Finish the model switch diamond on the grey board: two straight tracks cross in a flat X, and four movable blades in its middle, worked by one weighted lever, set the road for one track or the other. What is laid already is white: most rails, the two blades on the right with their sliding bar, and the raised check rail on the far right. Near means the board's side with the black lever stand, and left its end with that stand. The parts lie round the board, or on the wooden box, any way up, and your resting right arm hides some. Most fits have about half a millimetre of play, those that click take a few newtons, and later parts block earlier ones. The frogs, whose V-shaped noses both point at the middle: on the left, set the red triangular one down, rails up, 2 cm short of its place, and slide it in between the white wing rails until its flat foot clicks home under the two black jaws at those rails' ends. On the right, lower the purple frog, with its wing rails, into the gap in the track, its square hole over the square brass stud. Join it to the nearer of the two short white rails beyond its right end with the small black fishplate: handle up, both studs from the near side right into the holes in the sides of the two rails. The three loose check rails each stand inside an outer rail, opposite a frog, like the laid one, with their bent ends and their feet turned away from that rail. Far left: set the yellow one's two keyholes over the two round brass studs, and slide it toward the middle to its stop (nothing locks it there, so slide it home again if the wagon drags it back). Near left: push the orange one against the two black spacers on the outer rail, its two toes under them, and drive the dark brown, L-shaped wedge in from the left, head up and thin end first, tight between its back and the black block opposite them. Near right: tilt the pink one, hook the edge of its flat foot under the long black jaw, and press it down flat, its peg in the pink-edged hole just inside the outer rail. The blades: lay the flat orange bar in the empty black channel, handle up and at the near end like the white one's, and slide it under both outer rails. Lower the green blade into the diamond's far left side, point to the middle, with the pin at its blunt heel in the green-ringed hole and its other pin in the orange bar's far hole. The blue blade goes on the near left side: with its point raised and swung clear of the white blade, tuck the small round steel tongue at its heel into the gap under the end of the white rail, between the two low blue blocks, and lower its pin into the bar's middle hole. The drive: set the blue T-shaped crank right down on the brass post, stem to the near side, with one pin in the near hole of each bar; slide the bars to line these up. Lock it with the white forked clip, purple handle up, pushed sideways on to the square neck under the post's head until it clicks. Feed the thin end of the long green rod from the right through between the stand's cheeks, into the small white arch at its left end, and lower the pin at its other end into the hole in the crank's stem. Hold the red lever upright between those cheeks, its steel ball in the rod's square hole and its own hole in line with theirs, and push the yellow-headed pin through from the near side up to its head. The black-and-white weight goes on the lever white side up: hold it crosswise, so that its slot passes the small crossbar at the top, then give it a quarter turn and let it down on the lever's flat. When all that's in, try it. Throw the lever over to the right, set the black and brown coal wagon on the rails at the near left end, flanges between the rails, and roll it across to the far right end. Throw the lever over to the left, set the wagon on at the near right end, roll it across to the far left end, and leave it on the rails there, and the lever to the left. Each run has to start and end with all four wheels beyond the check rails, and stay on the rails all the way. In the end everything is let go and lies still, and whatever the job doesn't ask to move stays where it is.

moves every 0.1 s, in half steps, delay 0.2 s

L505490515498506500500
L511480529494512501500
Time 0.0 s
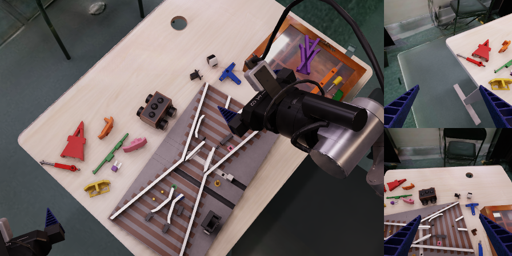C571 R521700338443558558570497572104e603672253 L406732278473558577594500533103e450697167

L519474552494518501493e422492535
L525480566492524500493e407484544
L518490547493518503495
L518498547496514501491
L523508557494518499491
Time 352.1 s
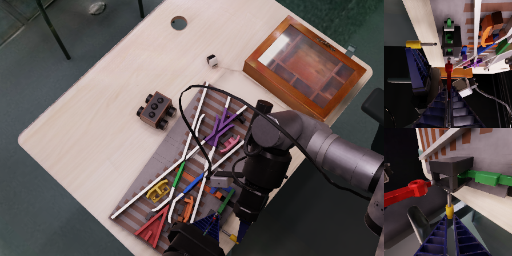C571 R525747265468565431540575553012e584670276 L512730277543563564417500556006e435694182

hold
hold
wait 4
L500506500
L500512500498500500494
L500516498
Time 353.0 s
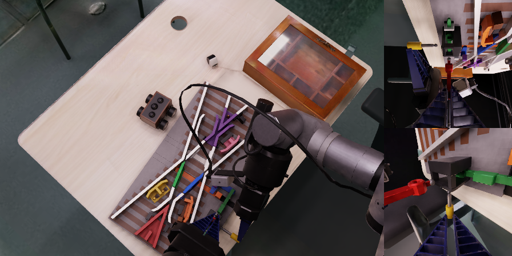C571 R525747265468565431540575553012e584669276 L512730277543563564417500556006e435694182

L500514498498500501494
L500514498
L502514500496500501494
L502514500
L502512500
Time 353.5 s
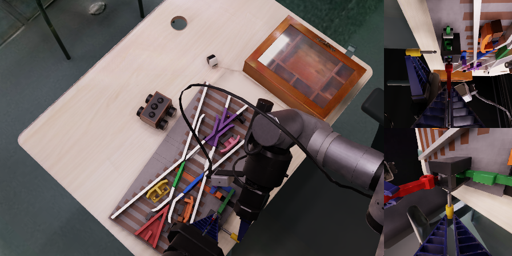C571 R525747265468565431540575553012e584669276 L512734277543565563417501555006e436694182

L502514500
L502516499
L500518498
L500516498
L500514500
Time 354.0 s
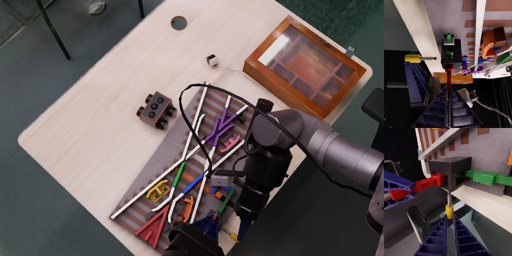C571 R525747265468565431540575553012e584669276 L512737277543565563417502555006e436694182

L500514500e496498507
L500512500e494498507
L500508498
L500506498
L500506500
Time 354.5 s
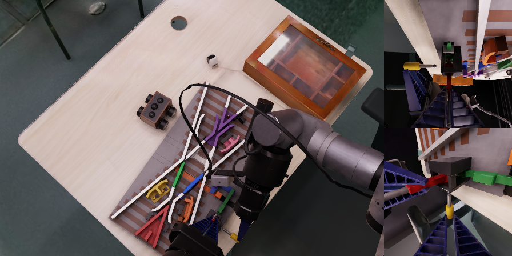C571 R525747265468565431540575553012e584669276 L512740277543565563417501555006e435694183

L500506498
L500506498
L500506498
L500504498
hold
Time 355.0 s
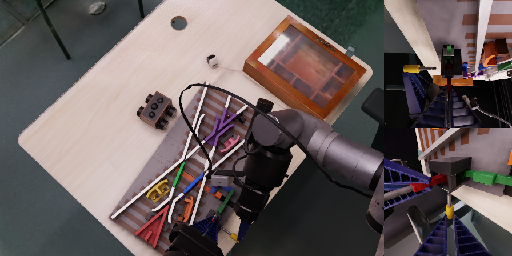C571 R525747265468565431540575553012e584669276 L512741277543565563417501556006e436694182

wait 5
L500502500500498500508
hold
hold
hold
hold
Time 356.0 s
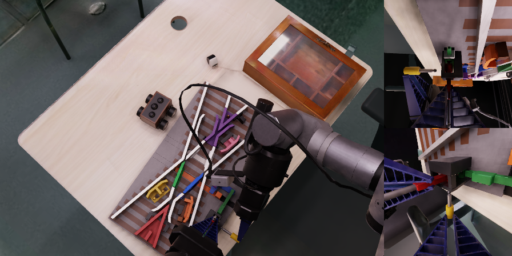C571 R525747265468565431540575553012e584669276 L512742277542565563416501555006e436695182

hold
R500504502502500500505
R497506503
R497508505504502501500
R495508505
R495506503
R493504504
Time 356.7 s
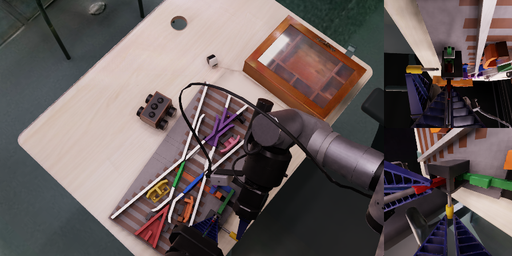C571 R524748266467566433540574554012e584670276 L512742277542565563416501555006e436695182

R491502504
R493502504
R495502503
R493502503
R493502504
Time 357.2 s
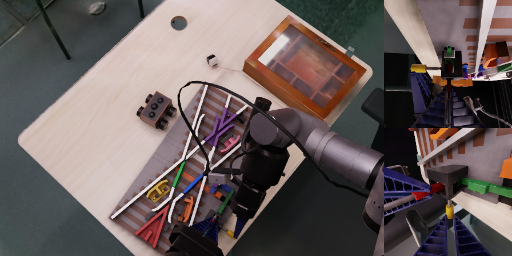C571 R523748267467567433540574554012e582670277 L512742277542565563416501555006e436695182

R493502504
R493502504
R490502506
R490502506
R492502506
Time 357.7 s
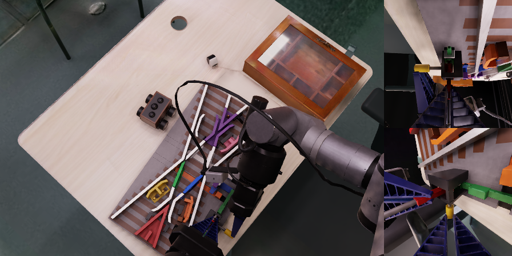C571 R521748268467566433540574554012e581670278 L512741277542565563416501555006e436695182

R492502506
R490502506
R490502508
R492502506
R492502506
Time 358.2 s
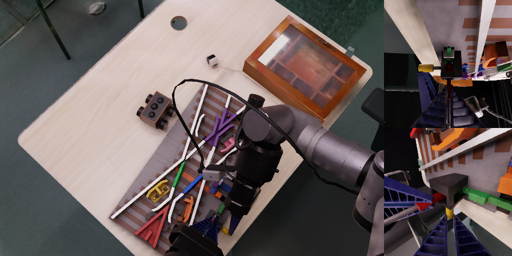C571 R520748269467566433540574554012e579671278 L512742277542565563416501555006e436695182

R490502506
R490502506
R490502508
R488502507
R486502509
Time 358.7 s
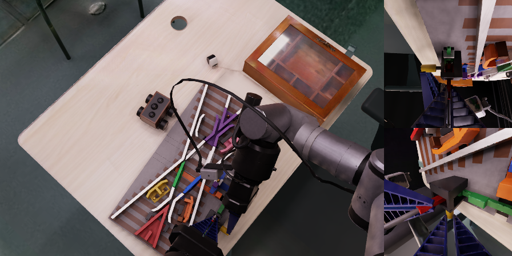C571 R519748269468566432540574553012e577671279 L512742277542565563416501555006e436695182

R488502507e494492509
R488502507e496492509
R487502509
R487500509
R485500511
